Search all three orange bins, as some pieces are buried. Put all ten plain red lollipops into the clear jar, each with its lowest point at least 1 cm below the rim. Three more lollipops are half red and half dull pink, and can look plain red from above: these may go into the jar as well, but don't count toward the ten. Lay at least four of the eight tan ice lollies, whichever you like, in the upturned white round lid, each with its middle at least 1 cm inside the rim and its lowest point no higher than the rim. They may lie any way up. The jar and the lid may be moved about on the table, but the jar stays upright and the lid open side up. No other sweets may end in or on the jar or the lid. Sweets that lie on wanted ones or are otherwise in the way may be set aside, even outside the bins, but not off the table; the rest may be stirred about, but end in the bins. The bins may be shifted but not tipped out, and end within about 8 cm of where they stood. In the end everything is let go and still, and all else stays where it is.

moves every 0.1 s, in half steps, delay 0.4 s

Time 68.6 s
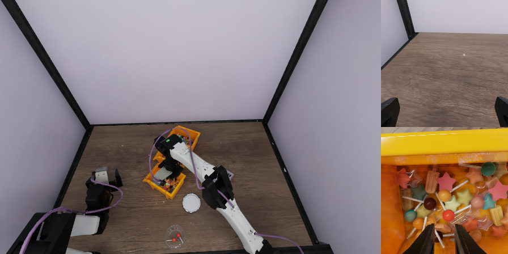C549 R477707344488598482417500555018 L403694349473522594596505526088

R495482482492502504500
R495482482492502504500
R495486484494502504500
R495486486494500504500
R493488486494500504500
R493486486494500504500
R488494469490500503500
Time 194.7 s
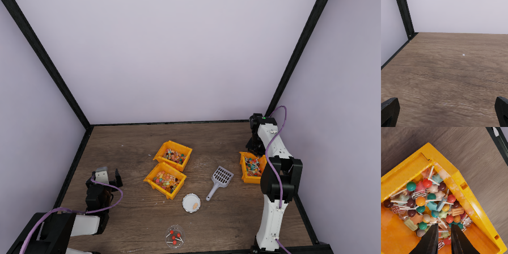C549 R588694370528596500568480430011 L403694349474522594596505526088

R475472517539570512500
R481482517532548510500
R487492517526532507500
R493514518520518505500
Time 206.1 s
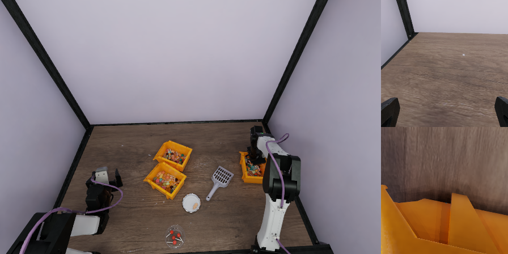C549 R591716375524597511513508401012 L403694349474522594596505526088

R496520502
R496520502
R494520502
R496520502
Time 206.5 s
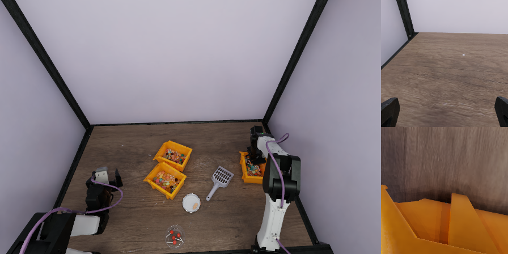C549 R591716375524597511513508401012 L403694349474522594596505526088

R496520502
R496520502
R496512502
R496504502
R498482504502500500500
R498460506
R494428506504500498500
R490396505
R484364503508502498500
R476344495508502498500
R475348487508502498500
R471362482506502498500
R463402472502498500500
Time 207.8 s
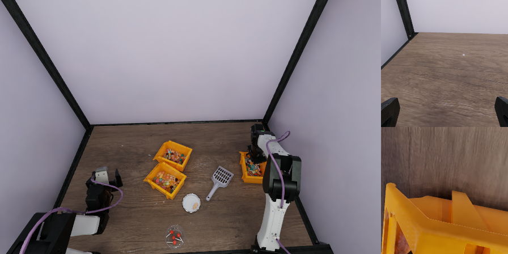C549 R591710376524597510513507401012 L403694349474522594596505526088

R460434462498494500500
R435454438494482502500
R410462419492472504500
R380466393488458505500
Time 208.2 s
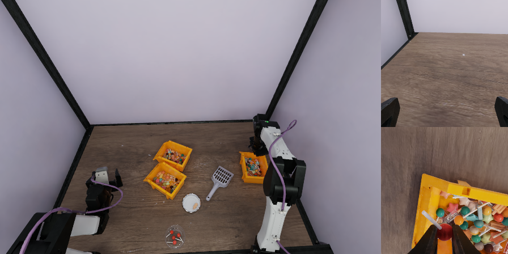C549 R589694376524596513514510401012 L403694349474522594596505526088

R362466384488446507500
R356468378487438509500
R357474376485434511500
R359478374485428511500
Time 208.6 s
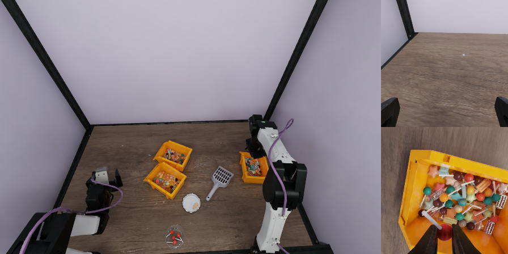C549 R578692366521597509524504403012 L403694349474522594596505526088

R361484372485426511500
R361486370485422511500
R363486368485420511500
R365486370487416513500
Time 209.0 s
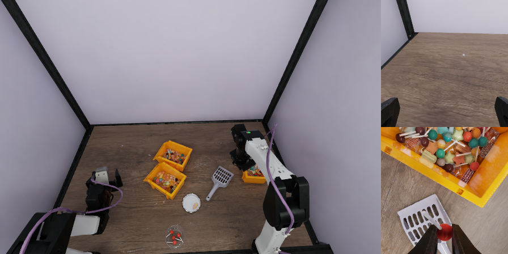C549 R556690349514599509554500416012 L403694349474522594596505526088

R367486369487414513500
R371488367489416513500
R371488369491418514500
R377492373493430512500
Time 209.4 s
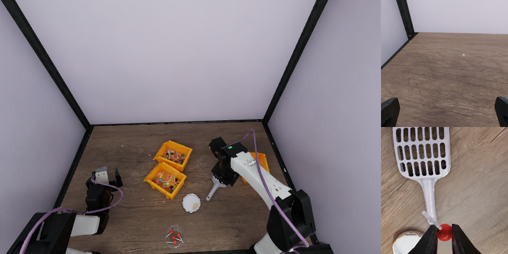C549 R533690330506600506584499446012 L403694349474522594596505526088

R382494381495444510500
R388498390496466508500
R385502402498484506500
R386500416500500506500
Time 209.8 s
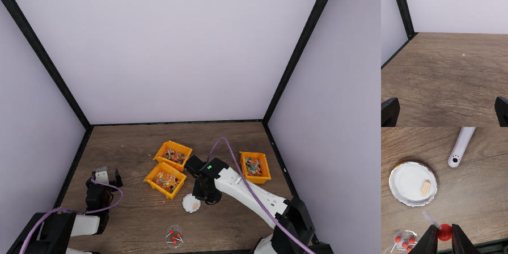C549 R512690310499600502599502487012 L403694349474522594596505526088

R392496426502508508500
R415492443502512508500
R436488460504514508500
R461486480504514508500
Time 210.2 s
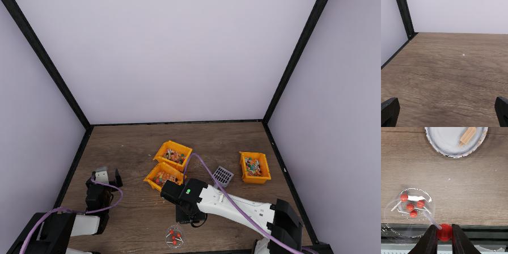C549 R497692293499600499600501508012 L403694349474522594596505526088

R476482493504512506500
R484482499504508506500
R486482499504506506500
R486482499504504504500
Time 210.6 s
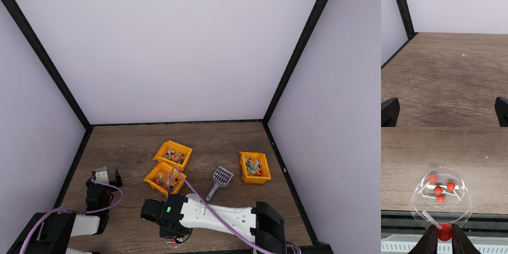C549 R487694285498600499600502507012 L403694349474522594596505526088

R486482499504504504500
R486482499504504504500
R488482499504504504500
R488484499504504504500
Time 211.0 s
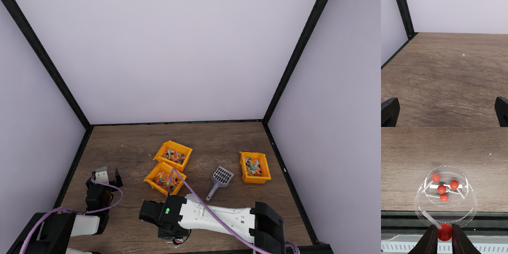C549 R486694285497600499600503505012 L403694349474522594596505526088

R488482499504504504500
R488484499
R488484499
R488484499
R488484499
R488484499
R490484499
R494490500
R502496502
R504498502
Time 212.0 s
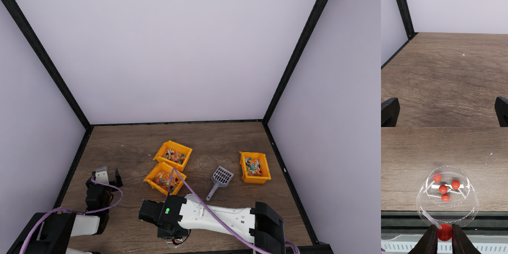C549 R486693285496600499600504504012 L403694349474522594596505526088

R504498502
R504498502
R504498502
R506498502
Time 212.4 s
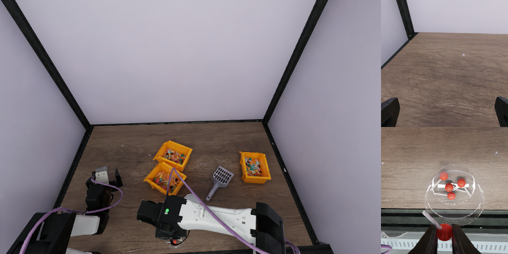C549 R484692285495600500600505503012 L403694349474522594596505526088

R506500502
R504500500
hold
R508508500
R512514501
R516538501
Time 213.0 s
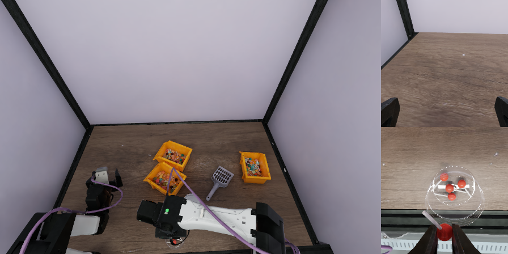C549 R484692285494600501600506503012 L403694349474522594596505526088

R522564499
R520584501
R508590502
R496572506502498506500
R492562506502498506500
R494542506
R500528504
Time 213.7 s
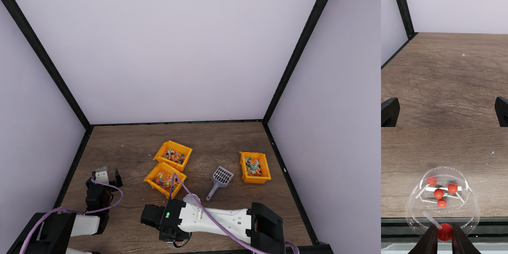C549 R488702284498600500600502503012 L403694349474522594596505526088

R504518502500498502514
R508514500500498500512
R512514499500498498509
R514514499
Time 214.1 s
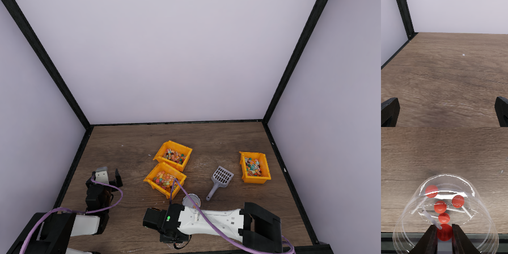C549 R486708285495600500600505503012 L403694349474522594596505526088

R514514501
R514514501
R514514501
R514514499
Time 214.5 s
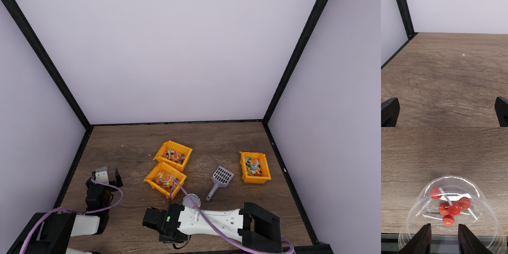C549 R485708285494600501600506503024 L403694349474522594596505526088

R514514501
R514514501
R514514501
R514514501
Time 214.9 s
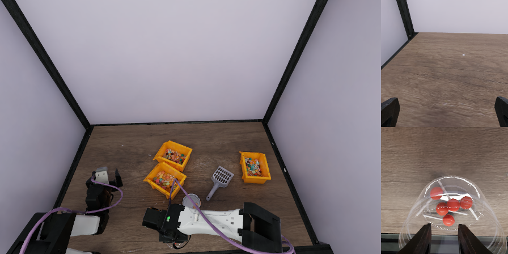C549 R485708285494600501600506503024 L403694349474522594596505526088

R514514499
R512512501
R508506500
hold
R504502502
R504502502
R504502502
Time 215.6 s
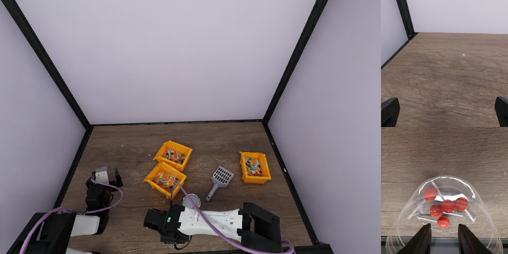C549 R487709284496600500600504503024 L403694349474522594596505526088

R504502500
R504502500
R504502502
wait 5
R502486500
R502472502
R500438502
R498404502
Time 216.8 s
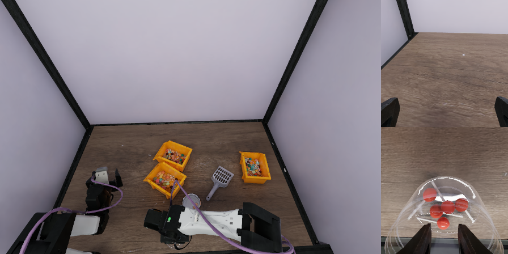C549 R487710284496600500600504503024 L403694349474522594596505526088

R496378504
R502370504
R535396516502500500500
R560426529504498494500
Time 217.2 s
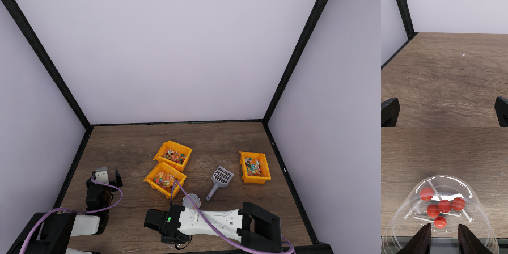C549 R487708284497600500600503504024 L403694349474522594596505526088

R599454556509496490500
R622468575513494491500
R647478588517494491500
R655482595519496489500
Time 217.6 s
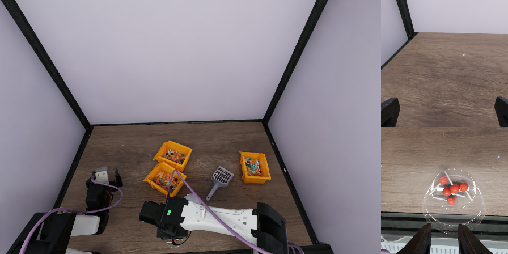C549 R487692287493600502600507504024 L403694349474522594596505526088

R651482596521498491500
R647484596521498491500
R645488596521502491500
R641488600522504493500
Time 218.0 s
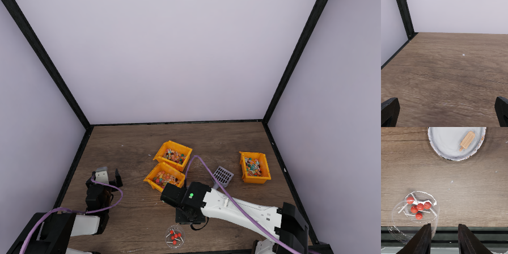C549 R507689301497600508600503501024 L403694349474522594596505526088

R635488604524506497500
R632486605524508497500
R630486609526506499500
R628484611526504499500
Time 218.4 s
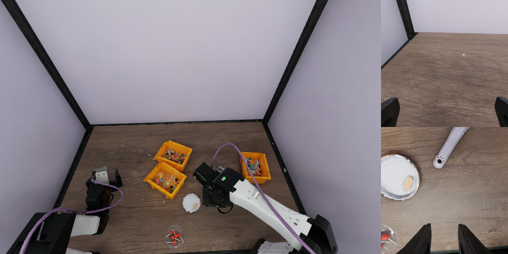C549 R531687316502599516600499493024 L403694349474522594596505526088

R626486613526498499500
R620488617524494499500
R606486616524488499500
R595476621528484500500
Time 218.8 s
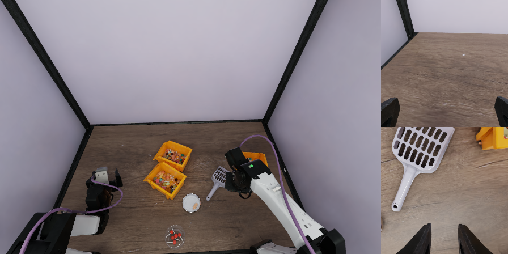C549 R555686331507596525598498480024 L403694349474522594596505526088

R568466606530482500500
R547464591528482502500
R518466565522484501500
R501470550518486503500
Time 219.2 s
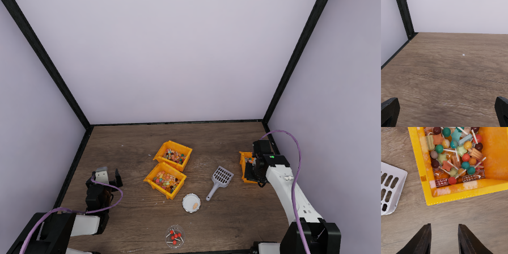C549 R577689343511595529597496476024 L403694349474522594596505526088

R492470540516490505500
R490472534514494505500
R492474532514496505500
R492474532514496505500
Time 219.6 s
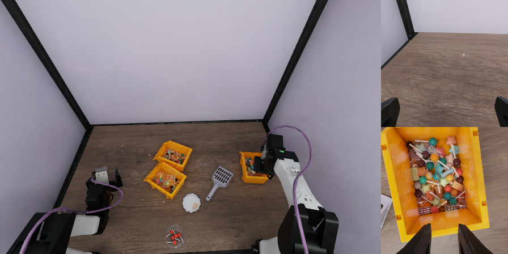C549 R584688350511593535598496480024 L403694349474522594596505526088

R492474532514496505500
R492474532514496505500
R492474530514496505500
R492474530514496505500
R492476528512498505500
R495482522510498505500
R495482522508498504500
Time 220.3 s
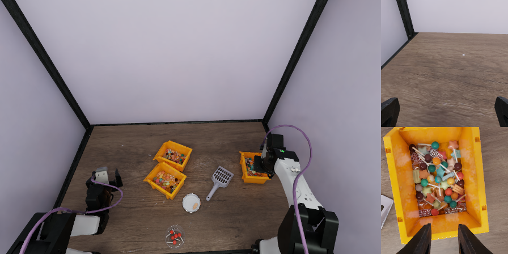C549 R584687351510593536598496482024 L403694349474522594596505526088

R495484520508498504500
R495484520508500504500
R495484518508500502500
R497484518508500502500
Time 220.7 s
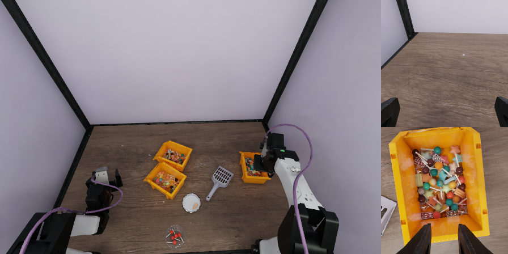C549 R583687352509592538598497482024 L403694349474522594596505526088

R495484518508500504500
R495484518508498504500
R495484518508498504500
R495484518508498504500
R495484518508500504500
R495484518508500502500
R497484518508500502500
R497484518508500502500
R495486518504508506500
R495488520502516508500
R493492522493538512495
R491498518483558513495
R493504512475578515494
R492508506469592512494
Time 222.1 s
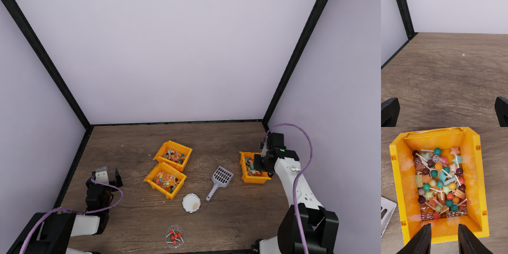C549 R584686353509592538598498481024 L403694349474522594596505526088

R496512496468604508494
R499512488464610504494
R499510482466610496500
R499510478464610492500
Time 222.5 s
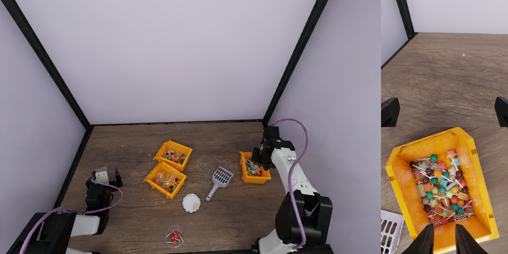C549 R583687358512596527590501456017 L403694349474522594596505526088

R499508474469596488500
R500504470473584486500
R504512462475560489500
R506516458478542491500
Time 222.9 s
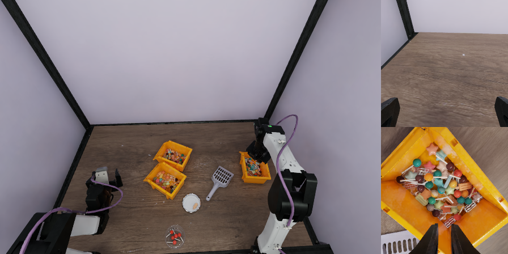C549 R582689362518598505560493420011 L403694349474522594596505526088

R510536459478524493500
R514554461478514495500
R516572457474510495500
R522582461474508497500
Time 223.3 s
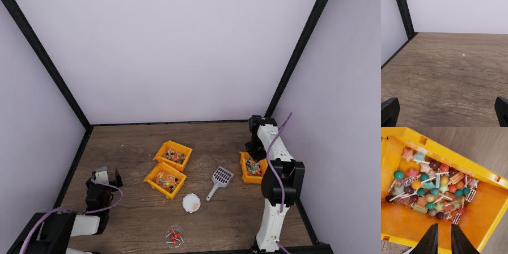C549 R582692361520597490532484407011 L403694349474522594596505526088

R522566471480506495500
R519548479486506495500
R513524483490504495500
R509512486492502496500
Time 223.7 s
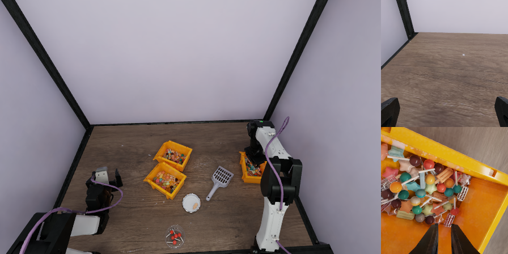C549 R583701357519596480529475408011 L403694349474522594596505526088

R509508484492502496500
R509508482492502496500
R509508480490502495500
R507508480490502495500
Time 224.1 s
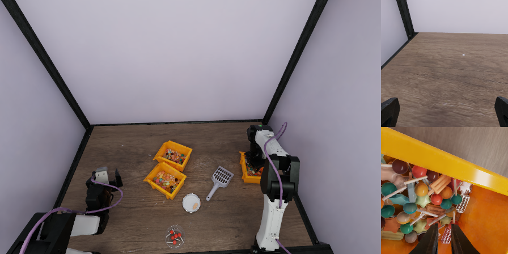C549 R584706356519596478528473408011 L403694349474522594596505526088

R507506480490502495500
R507506480490502495500
R507506480490502495500
R507506480490502495500
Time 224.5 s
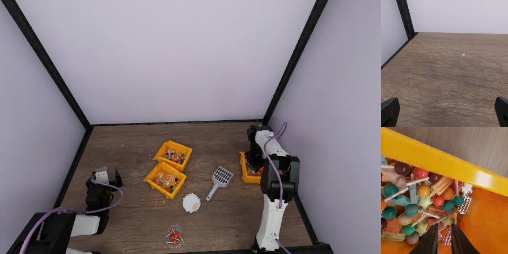C549 R584706356519596478528473408011 L403694349474522594596505526088

R507506480490502495500
R505504482492502498500
R503500486494502498500
R503498488
R501498490
R501498490
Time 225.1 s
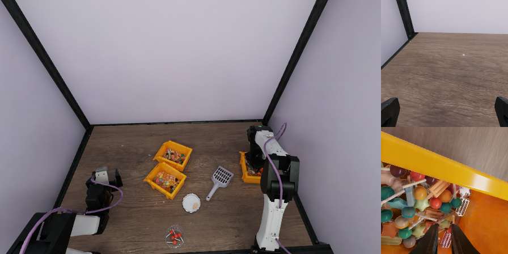C549 R585707355521595476528471408011 L403694349474522594596505526088

R500496492
R500496492
R500496492
R500496492
R500496492
R500496492
R500496492
R500496494
R500496496
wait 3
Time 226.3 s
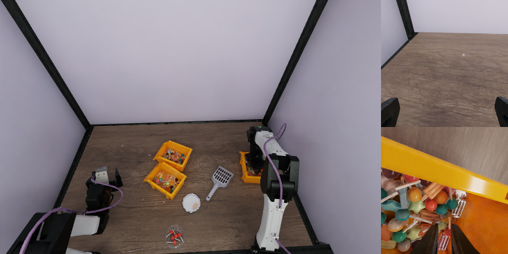C549 R585707354521594475527470409011 L403694349474522594596505526088

hold
R500504498
R500508494500498500500
R501512490
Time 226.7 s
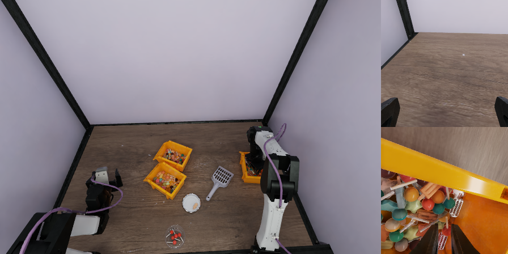C549 R585707354521594474527469409011 L403694349474522594596505526088

R500514492502496500500
R502510498506494500500
R504502506510494501500
R503494514512494499500
R503488516512494499500
R501488516510494499500
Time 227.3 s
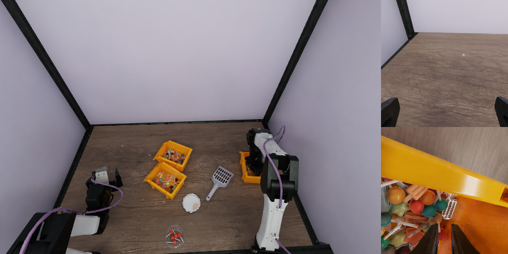C549 R585710350521593469527464410011 L403694349474522594596505526088

R501488516510494501500
R501488514510494501500
R499488514510496501500
R499488514510496501500
